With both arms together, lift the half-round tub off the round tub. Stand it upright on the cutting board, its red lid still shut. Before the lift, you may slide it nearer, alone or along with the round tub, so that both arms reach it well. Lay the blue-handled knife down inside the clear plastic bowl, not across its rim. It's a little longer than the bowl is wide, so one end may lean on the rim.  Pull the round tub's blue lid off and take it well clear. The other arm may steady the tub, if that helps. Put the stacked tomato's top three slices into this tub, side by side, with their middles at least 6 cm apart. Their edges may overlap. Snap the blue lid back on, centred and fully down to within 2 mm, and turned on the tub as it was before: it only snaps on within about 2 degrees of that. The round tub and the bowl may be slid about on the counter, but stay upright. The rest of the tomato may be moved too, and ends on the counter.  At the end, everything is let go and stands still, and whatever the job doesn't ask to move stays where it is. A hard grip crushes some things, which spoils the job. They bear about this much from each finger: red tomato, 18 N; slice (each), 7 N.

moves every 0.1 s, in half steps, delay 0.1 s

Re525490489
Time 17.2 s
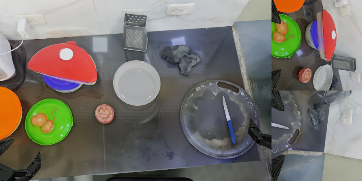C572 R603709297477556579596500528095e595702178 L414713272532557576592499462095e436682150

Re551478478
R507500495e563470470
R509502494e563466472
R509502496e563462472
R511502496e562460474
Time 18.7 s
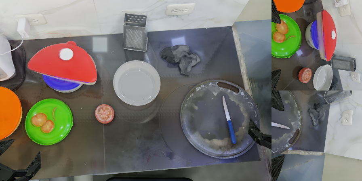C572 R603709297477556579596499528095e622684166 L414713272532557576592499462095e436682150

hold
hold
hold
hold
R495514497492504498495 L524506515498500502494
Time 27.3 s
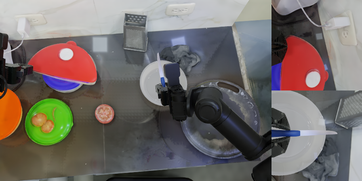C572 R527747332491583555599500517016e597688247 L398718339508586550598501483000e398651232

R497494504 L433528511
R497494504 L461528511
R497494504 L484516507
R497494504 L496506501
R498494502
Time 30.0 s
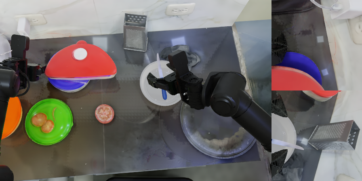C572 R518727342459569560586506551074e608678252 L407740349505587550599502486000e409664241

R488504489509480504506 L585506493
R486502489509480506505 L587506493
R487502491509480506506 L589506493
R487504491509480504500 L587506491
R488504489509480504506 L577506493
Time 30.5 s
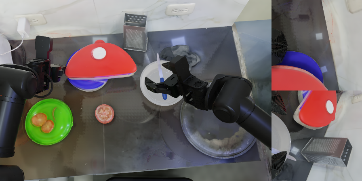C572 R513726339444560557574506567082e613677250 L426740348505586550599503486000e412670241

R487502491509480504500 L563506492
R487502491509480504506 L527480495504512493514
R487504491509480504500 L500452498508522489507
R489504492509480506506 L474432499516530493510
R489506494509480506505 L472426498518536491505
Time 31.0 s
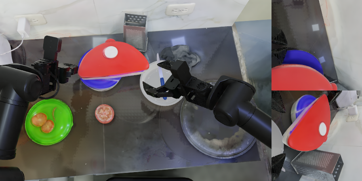C572 R508725337430551550560503580089e615676248 L436734347517583553597497474007e411670239

R493506495507484504505 L485452491518538491521
R493508495506488501500 L502476488518538489518
R498504498504494501500 L518502479516540489532
R502506498 L519512477516540489523
R502506498 L521516478516538489534
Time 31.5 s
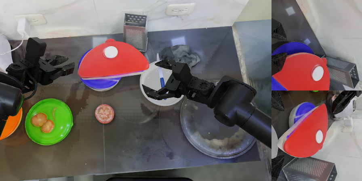C572 R505724336423546545551500586094e616676248 L439723347546569556580495440035e401662230

R502506498 L520516480516538489524
R502506498 L522514480517538487535
R502506498 L524514482517538487525e527544516
R502504498 L519516485513532488528e533542521
L515508495510524490518
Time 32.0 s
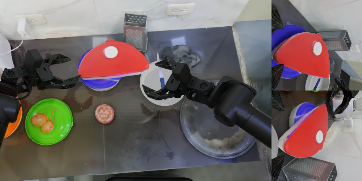C572 R506725336424546545551500586094e616676248 L446725342572554544553499415081e404667229

L504502501507510495510
hold
hold
hold
hold
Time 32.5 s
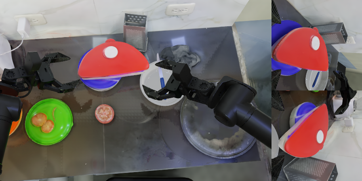C572 R506725336424546545551500586094e615676249 L448725341577550540546501411095e407670232

R499502516498496500500 L503504496500494500500
R498506532498490500500 L510506492500488500500
R495506556502486500500 L519522487498486502500
R491508566502484500500 L525534489498486502500
R480526551502490498500 L529542498498494500500
R469538533 L525542505
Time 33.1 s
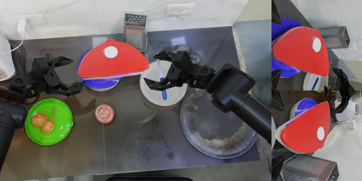C572 R505729345420547536541501591094e607675254 L451729341572550549555501417095e405671227

R461540513 L526534513500500500495
R463532513 L525524515500500500495
R467520510500500502494 L522518515500500500494
R472514509500500502494 L518514512
R485504505500500500487 L509508506500500500487
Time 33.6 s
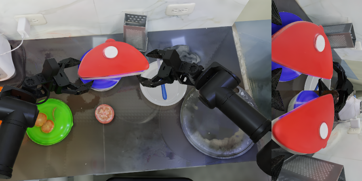C572 R498737350419547536541500591093e596677258 L457736344572550548556501417090e410675230

R492498500500500500487 L504502503500500500488
R498494502500500500487 L502500500500500500487
R500496502500500500487 L502500500500500500487
R497496504500500500487 L502500498500502500487
R496494501500500500487 L504500499500502500487
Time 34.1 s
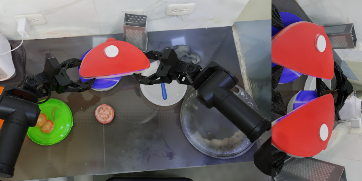C572 R497737350420548536541500591078e594677258 L457737345571550549556501417077e410676231

R492494498502498502487 L506500499500502500487
R490494498502498502494 L509500498500502498487
R490494498500498502494 L507500497500502498494
R491494496500498502494 L507500497500500498494
R491494496500498502504 L507500497500500500494
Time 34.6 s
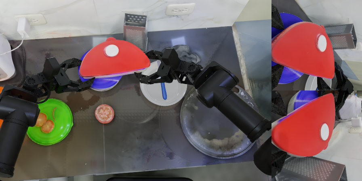C572 R498737351420548536541500591077e594677258 L457737345571550549556501417075e410676231

R491494496 L507498497500502500504
R491494496 L506498499
R489494496 L506500499
R489494496 L506500499
R489494496 L506500499
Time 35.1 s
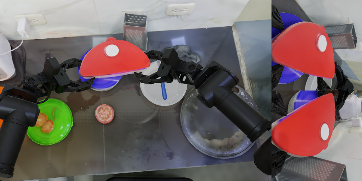C572 R498737351420548536541500591077e595677258 L457737345571551549556501417075e410676231

R491494496 L507500497
R491484494 L507488495
R489472492 L507478495
R509460477 L526466481
R527452465504500503500 L545460468
R556468444 L574472447
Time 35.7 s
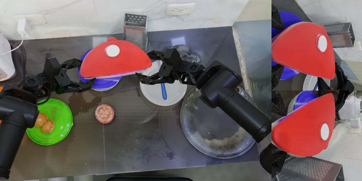C572 R501734348420548536542500591077e600676257 L459733342571551549556501417074e407674228

R575484429500500502500 L591488434500506498500
R585496423 L602496427500508498500
R585494423500500502500 L602494429500506498500
R586494425e585494421 L604494431500506498500e502516472
R588496428500502502500e577488420 L605494431499508496500e509524477
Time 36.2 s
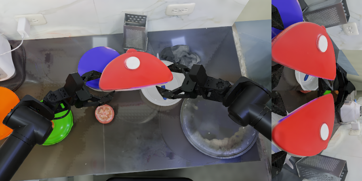C572 R521731333421548538543500590076e624673243 L479732328571552548555502416074e403672220

R593498435 L612494441501506496500
R596500440 L615494445501506496500
R599502444500502502500 L618494450501506496500
R600504449 L618496452501506496500
R603506455 L622496459501506496500
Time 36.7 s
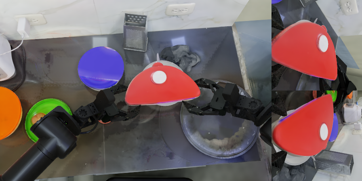C572 R546732319422548540546500589076e640666226 L504733315572552546553502415074e408679218

R604506460500502502500 L623498465501506496500e561560512
R605508464e528468451 L624496470501506496500e571562512
R605510464e521472455 L624496470501506494500
R605510466500502500500 L624496470501506494500
R605512464 L625498468501506496500
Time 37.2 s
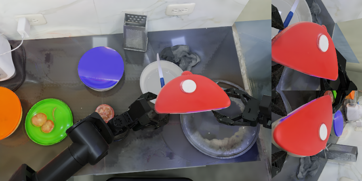C572 R574733310422547542547500588076e648657215 L531736308573552544550502414074e423692221

R605512464500502500500 L624498470501506496500
R605512466 L624498470499506496500
R598522467498502500500 L618508471499506496500e588536507
R592528467 L611514473501504496500e586530501
R554550474 L574538476
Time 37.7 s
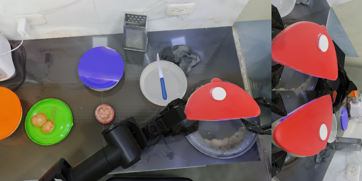C572 R601736304424547544550500587076e650653210 L559739302575551542548502412074e441701226

R519570485 L540556485
R493562493 L516556493
R491546494e478554500 L511542494
R488524498e484536497 L509522498
R487516495 L509510496
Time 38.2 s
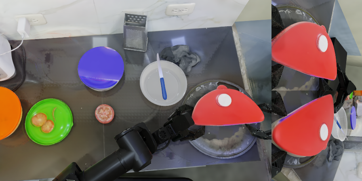C572 R608749301424548544550500586076e646663211 L565750300575551542548502412074e448703224

R489506496 L509502496
R487502495 L509500494
R487500495 L507500493
R487498495 L507500493
R487498495 L507500493
R487498495 L507500493
R487498495 L507500493
R487498495 L507500493
R487498495 L507500493
R487498495 L507500493
R487498495 L507500493
R487498495 L507500493
R487498495 L507500493
R487498495502498502519 L507500493498502498521
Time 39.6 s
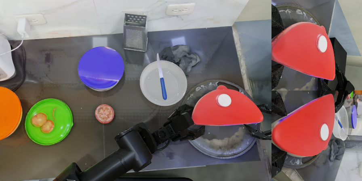C572 R608751302424548545551500586076e645666211 L565751300575551542548502412074e448703224

R487498495502498502519 L507500493498502498521
R493500496500498502516 L505502495498502500517
R507504497498500498507 L493508503500500502508
R508502502 L493506505
R506500501 L493504505
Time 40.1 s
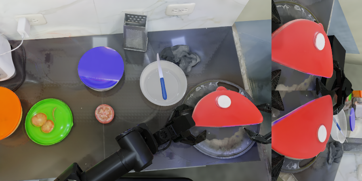C572 R605750301423547543549500587095e645666210 L567750299577550541546500411095e449703224

R504500501 L493504503
L497502504
R518478493 L485478495
R530458484 L470454486
R538428483498502502500 L447424487499494496500
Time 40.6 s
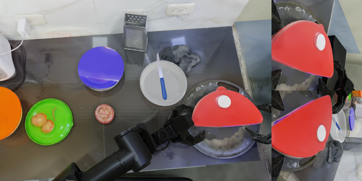C572 R607748300423547544550501587095e646663210 L565748298576550540546501411095e446703223

R534408484495502503500 L433410491493488493500
R504402509490506508492 L417410518485474483500
R474408529487508512492 L408414543478462475500
R437416538484510517487 L403442548474456475500e509518422
R424424542482512521490 L408456543475454473500e527522418
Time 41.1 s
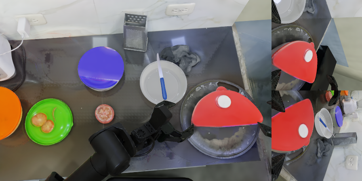C572 R608727302422544545555512583089e652646207 L546728301574546549562483424095e438703214

R404448532481514525490 L413476529471454470500
R394466528478516526493 L411486529473454470500
R385488516476516528493 L411498525473454472500
R383496515478516528500 L414504522471454472500
R382504509478516528494 L414506520471454472500
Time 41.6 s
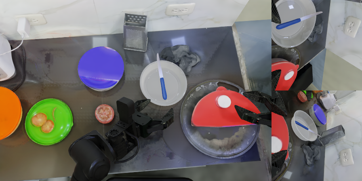C572 R584719310421537549561541568075e652646209 L525723309562543566577450460095e446706196

R382504511478516528500 L415508518473454472500e521498455
R380504509476516528494e475582503 L415510518473454472500e507496463
R380504509476516528500e467590502 L413518515473456474500
R382504509475516532494 L415512516473456472500
R380508507476516530500 L415512516471456470500e524500484
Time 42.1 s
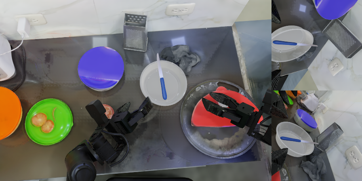C572 R557721313422530555558567546068e646663211 L504724313544547576568427506095e455707186

R380504509478518530495 L415510518473456470500e512500492
R378502508478516530500 L417514516473456474500
R380504509476516530494 L419510516473456472500
R382502511476518530500e413592499 L421506519473456470500e513504515
R382504509476518530494e402590493 L434516536476460475500e498506532
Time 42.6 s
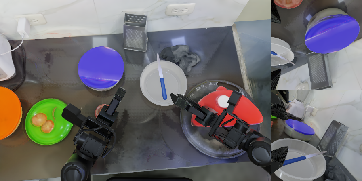C572 R529724316425525562545587520061e631683213 L483727317527557577536420547095e462708186

R382506509475518532500 L456528548480468480500
R382506509474518529494 L496532560490484488500
R380506509474518529500 L522534565499494496500e485504556
R387508512478516526495 L530532555e470502547
R395518516479514524500 L524528542
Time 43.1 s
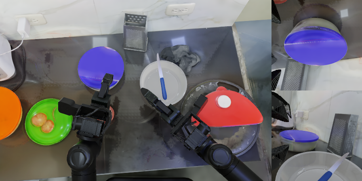C572 R501726320431521569524597494053e606701213 L477735330519563575516422561095e462709196

R415528528487508516500e404522520 L516514524
R429534537494504509500 L506504509e467496510
R453532540 Le454496505
R463526531
R482512519e488494530 L504500499
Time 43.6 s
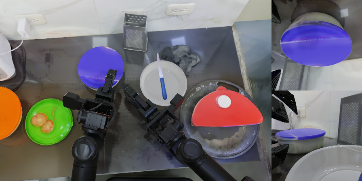C572 R484735327433521571514598485051e587705217 L479737335519563575516423561095e455708201

R491502506e502494519 Le487498502
Le485498501
hold
hold
hold
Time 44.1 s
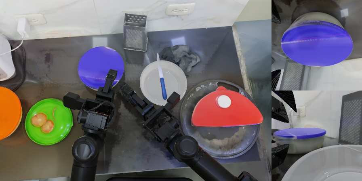C572 R482736328432520571514598485051e585704221 L480737335519563575517423561095e454708201

hold
hold
hold
hold
R498504502500500500489 L499500506
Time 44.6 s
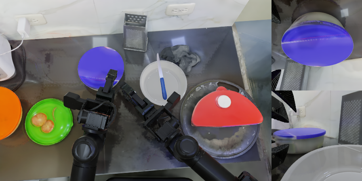C572 R482736328433520571514598485051e585704221 L480737335519563575517423561095e453708202

R495510503500500500489 L495502513
R491516506500500500474 L495504517e463492521
R486518507500500500479e493492525 L495506517e455490522
R481512513500500500484e494490531 L496504507
R478504516500498498493
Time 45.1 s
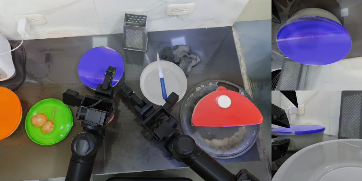C572 R481739330433521571513598484026e584703223 L479738338519563575516422561095e448707205

R484498517
R484494511 Le474492507
R489496504 Le474492507
R492496498e502496511
R497494495e510496510
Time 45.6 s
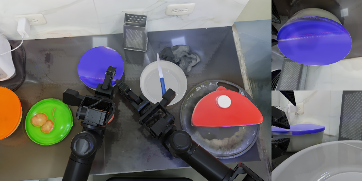C572 R479740333433521571514598484022e582702228 L479738338519563575517423561095e444706206

R501490496
R500488500
R497488504 Le478492506
R495486505 Le478492506
R495484505e509492518
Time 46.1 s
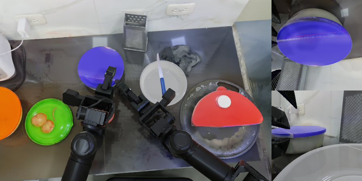C572 R478738332433521571515598484022e583701229 L479738338519563575516423561095e443706206

R495486503502500502478e509492516
R493486503504498501478
R495490503502500500486
R498490502502500500492
R498490502502500500492
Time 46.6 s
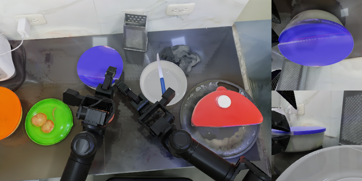C572 R478738333433522571515598484009e584700231 L479738338519563575516423561095e442705206

R498490502502500500492
R498492502
R498494502
R498496502
R498496502
hold
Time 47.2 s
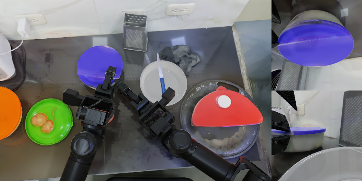C572 R478737333433521571515598485009e584700231 L479738338519563575516423561095e442705207

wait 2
L504498523507500497500
L507494544511500496500
L503500537506500499500
L498502522
Re509492514 L493502517
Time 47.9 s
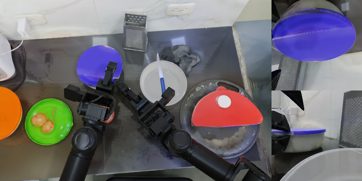C572 R478736333433521571514598485009e584700231 L480737344520559578516419557095e443705210

Re511492515 L486500520e486492518
R499502496 L487498516e487494514
R497504493 L484494511
R496500491 L482502511
R496498491 L482512511
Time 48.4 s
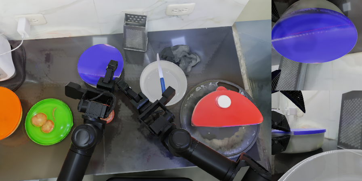C572 R478736334434521572514598485009e585699233 L481738345522560577516420557096e441704212

R496496491 L480516510
R500500492 L484512511
R502508492 L486504509
R502514492e509496506 L486500507
R502516492e509494508 L495492495
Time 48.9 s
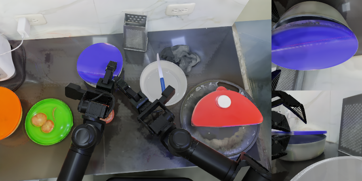C572 R477733334433519572513598486008e586699234 L479742346521560578516420557096e441704212

R502514490 L502488482
R502514492 L503492484
R502514492 L502502492
R501514494 L498504498
R503512495
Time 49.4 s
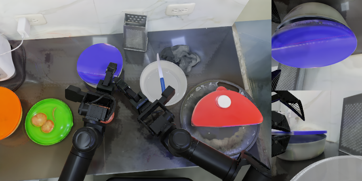C572 R477733333433520572514598486009e586698235 L480740344520559578516419557095e441705210

R503510496
R500506498
hold
hold
hold
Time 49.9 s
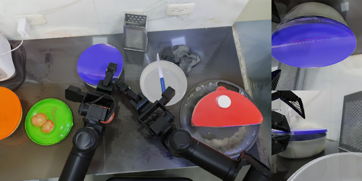C572 R478734333433521571514598485009e587699234 L479741344520559578516419557095e441705209

hold
L501494484
L501490465
L492472437498504502500
L482456415495504505500
R500488502505500505492 L476464418484514521500
R499476504508500510492e507496507 L480486425471526535500
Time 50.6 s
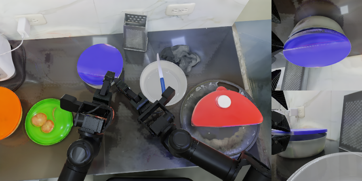C572 R478734333433520571514598486009e587698234 L478735330520564575521423560095e436703202

R519464496510500510492e529496500 L477490442470530539500
R540456492513500509492 L481492451472530539500
R573466482509500506492 L485498454470530539495
R591478471 L487496455470530539495
R604482468 L484496456470530539495
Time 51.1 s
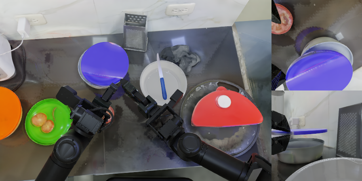C572 R486728329431511572507599491009e597698231 L472736313509588547558457569094e422694211

R602482467 L484498456470530539500
R600482467e583482443 L484510458472528539500e401346627
R600480467e577478440 L466520455470530547500e429338629
R603482465 L474534468479520533500e471398584
R603482465 L472542488490510520500e489448543
